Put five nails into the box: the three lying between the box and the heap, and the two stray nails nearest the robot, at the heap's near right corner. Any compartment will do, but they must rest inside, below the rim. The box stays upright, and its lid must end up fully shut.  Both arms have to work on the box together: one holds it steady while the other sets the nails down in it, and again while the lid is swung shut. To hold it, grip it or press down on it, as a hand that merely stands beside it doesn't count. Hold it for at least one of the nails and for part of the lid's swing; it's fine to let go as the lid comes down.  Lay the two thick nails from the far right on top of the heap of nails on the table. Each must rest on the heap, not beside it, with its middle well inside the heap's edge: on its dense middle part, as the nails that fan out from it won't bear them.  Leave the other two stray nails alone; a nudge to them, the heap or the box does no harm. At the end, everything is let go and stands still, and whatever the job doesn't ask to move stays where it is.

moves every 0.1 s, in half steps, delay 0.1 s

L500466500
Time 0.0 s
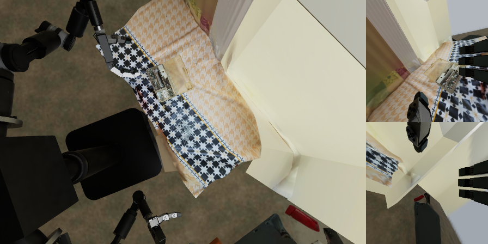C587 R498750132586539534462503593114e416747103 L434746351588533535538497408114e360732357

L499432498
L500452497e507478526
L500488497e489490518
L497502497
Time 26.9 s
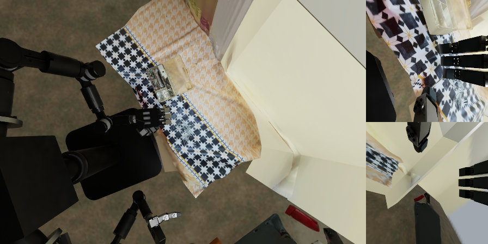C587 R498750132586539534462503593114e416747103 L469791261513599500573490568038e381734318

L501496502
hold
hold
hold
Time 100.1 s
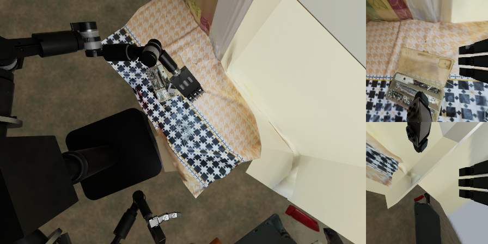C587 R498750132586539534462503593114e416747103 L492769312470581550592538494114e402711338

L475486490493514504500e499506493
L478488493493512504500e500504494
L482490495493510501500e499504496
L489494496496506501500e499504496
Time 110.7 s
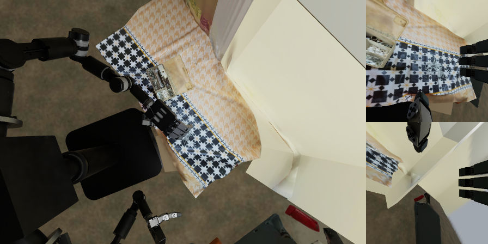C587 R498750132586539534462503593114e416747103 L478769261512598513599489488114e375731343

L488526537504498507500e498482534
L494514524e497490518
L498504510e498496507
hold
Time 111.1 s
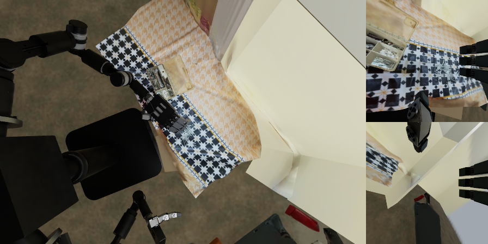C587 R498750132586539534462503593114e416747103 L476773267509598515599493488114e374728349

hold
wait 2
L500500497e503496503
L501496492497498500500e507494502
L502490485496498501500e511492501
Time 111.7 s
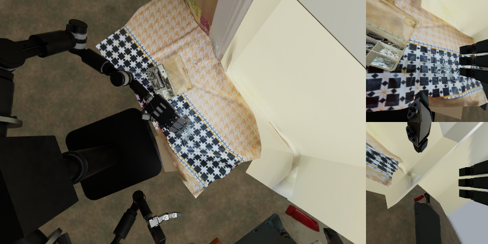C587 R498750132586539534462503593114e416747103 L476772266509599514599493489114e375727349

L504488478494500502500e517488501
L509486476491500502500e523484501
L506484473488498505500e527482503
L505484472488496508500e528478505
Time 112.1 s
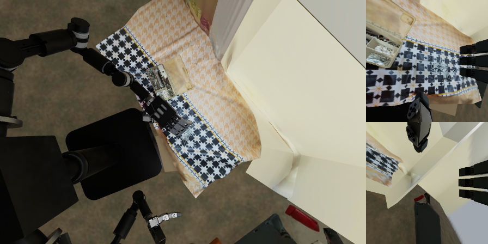C587 R498750132586539534462503593114e416747103 L477770262507599510599494490114e378724350

L507488475491494508500e532474503
L507492481494494511500e534470505
L505496488493492514500e535468506
L509502498498490513500e531468505
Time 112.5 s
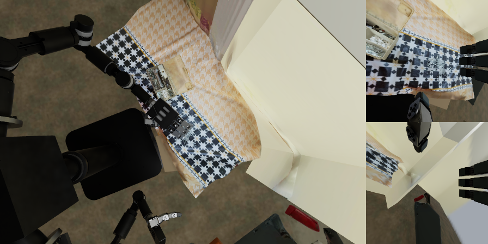C587 R498750132586539534462503593114e416747103 L479768258500600503600500494114e385718351

L507508505500490516500e534464505
L506512513503488516500e532460506
L504516520505488517500e529460506
L504522531507488517500e528458507
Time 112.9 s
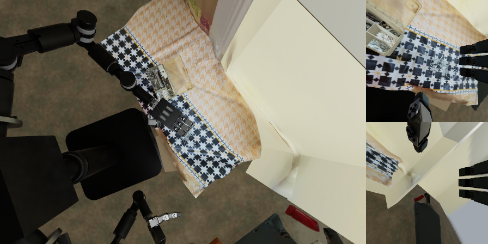C587 R498750132586539534462503593114e416747103 L480771260487599505599513503114e393709353

L500524537509486519500e525458507
L499524544512486516500e524460509
L497522545512488516500e521460508
L498520549513488515500e519462507
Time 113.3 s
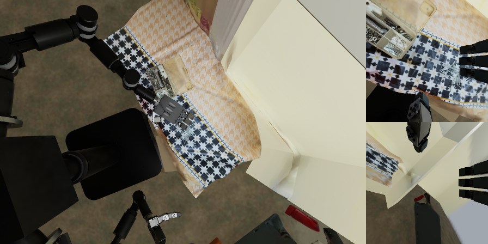C587 R498750132586539534462503593114e416747103 L480776267475596509596524513114e397702354

L496516546510488515500e517466507
L496514544511490512500e512470505
L495510537509492511500e510476505
L497508530507494508500e505482503
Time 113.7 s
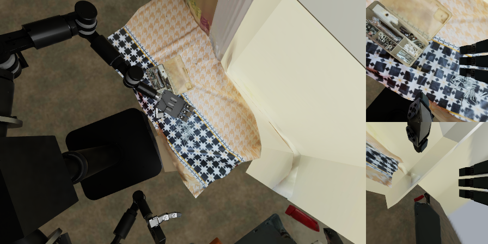C587 R498750132586539534462503593114e416747103 L479779276465592515592532522114e400696355

L497506518504496505500e504490502
L499502508e503496500
hold
hold
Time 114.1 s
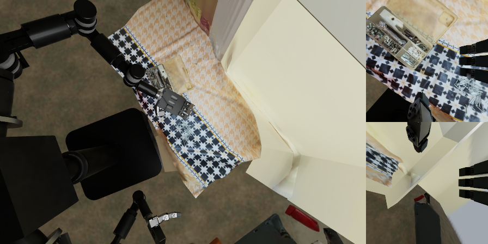C587 R498750132586539534462503593114e416747103 L478780279462591516591534525114e401694356

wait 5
L491508505
L485516510
L482518513
L481518514
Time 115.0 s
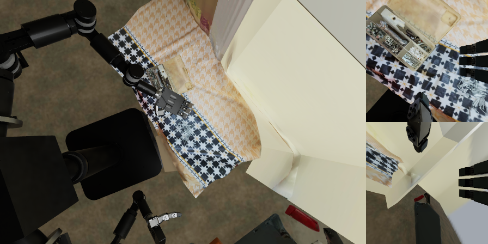C587 R498750132586539534462503593114e416747103 L476782281462591517591534525114e399695356

L486514512
L490518504
L490524495
L489526494
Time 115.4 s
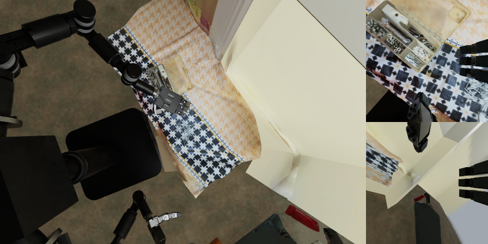C587 R498750132586539534462503593114e416747103 L474786282462591517591534525114e397698358

L493516495
L496506498
hold
L492502491500492500500
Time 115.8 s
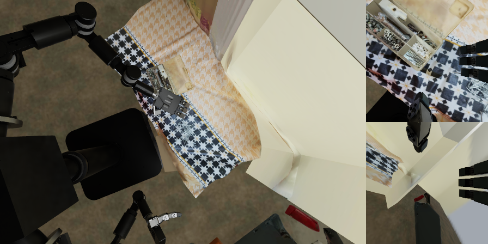C587 R498750132586539534462503593114e416747103 L473788281462591516591533525114e396701357

L486502481498484501500
L482502479501484502500
L482502479501484502500e481544482
L483502478500482500500e480546477
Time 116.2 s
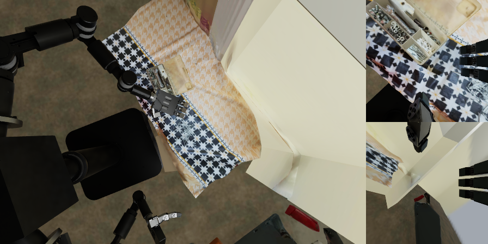C587 R498750132586539534462503593114e416747103 L471787278460591512587533536114e393707354

L483504478498482501500
L484502479500482500500
L483502478500482500500
L485502476500482500500
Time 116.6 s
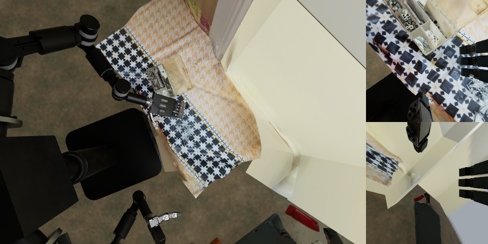C587 R498750132586539534462503593114e416747103 L468788274459591507582533547114e391714349

L486502475500482500500
L486502478500484500500
L486502478498484501500
L487502477501482502500
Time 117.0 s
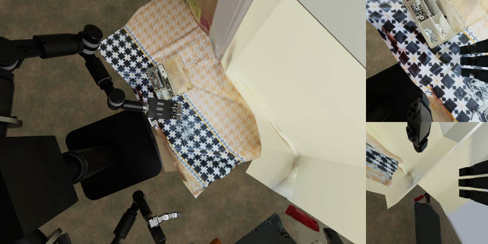C587 R498750132586539534462503593114e416747103 L465788269459591501575533557114e391720342

L487500477501482502500
L487500477500482500500
L489502475500482500500
L489502472500482500500
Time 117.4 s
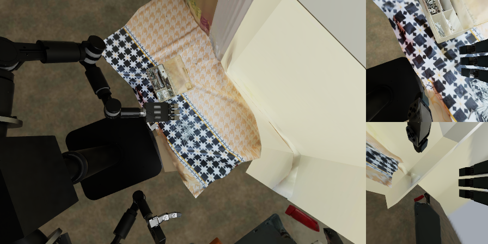C587 R498750132586539534462503593114e416747103 L463788264459591495566533567114e390724332

L489500472500480500500
L489500472498478501500
L490500480498486501500
L490500480500486500500
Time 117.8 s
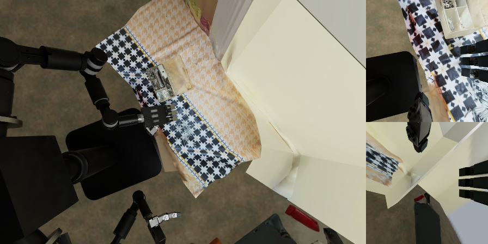C587 R498750132586539534462503593114e416747103 L461788259460591489556534576114e390728320

L490502474500480500500
L491502471500478500500
L494500481500486500500
L493500480500486500500
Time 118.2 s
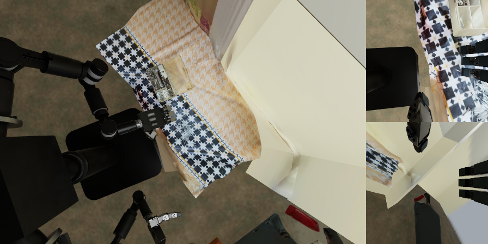C587 R498750132586539534462503593114e416747103 L459788254462591483545534583114e389729309

L493502474500478500500
L492502473501476502500
L494500476500480500500
L494500476498484501500
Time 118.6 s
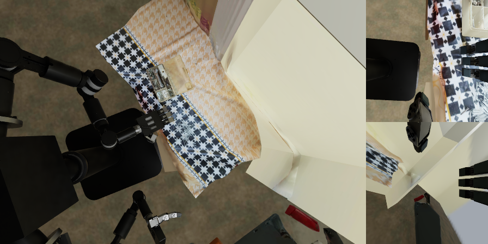C587 R498750132586539534462503593114e416747103 L458788249466591477530534589114e388728296

L496500480498482501500
L494500478500482500500
L494500478501484502500
L496500480501484502500
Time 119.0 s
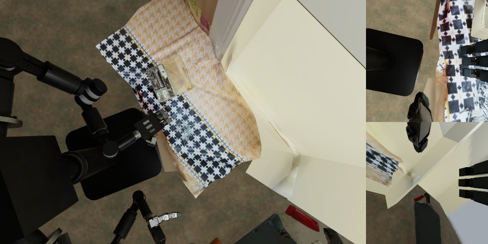C587 R498750132586539534462503593114e416747103 L458788245469591473518534592114e387725284

L496500480500482500500
L497500479498482501500
L501494489500492503500
L504488499
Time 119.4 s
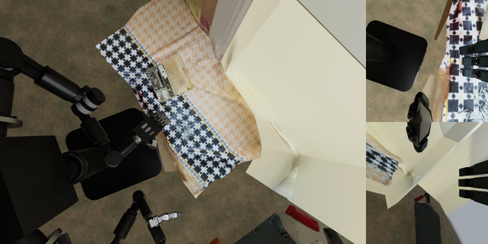C587 R498750132586539534462503593114e416747103 L457788241472591469508534594114e387720275

L508478503
L507470502
L504474502499498498483
L501480502499498498483
